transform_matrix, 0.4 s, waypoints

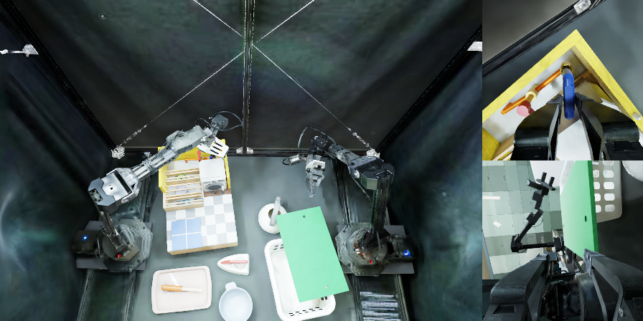R 179 -259 169, -97 22 -13, 13 -2 -99, 36. L 329 127 205, 23 -13 -96, -48 -88 0, 12. Camera -218 11 1244, 44 0 -90, 2 -100 0
right matrix: 0.225 0.133 -0.965 0.179 0.974 -0.019 0.224 -0.259 0.012 -0.991 -0.134 0.169; gripper: 0.036
left matrix: 0.847 -0.479 0.232 0.329 -0.460 -0.878 -0.132 0.127 0.267 0.005 -0.964 0.205; gripper: 0.012

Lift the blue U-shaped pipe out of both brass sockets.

right matrix: 0.224 0.132 -0.966 0.179 0.975 -0.020 0.223 -0.259 0.011 -0.991 -0.133 0.169
left matrix: 0.842 -0.484 0.240 0.330 -0.462 -0.875 -0.142 0.126 0.279 0.008 -0.960 0.278; gripper: 0.000
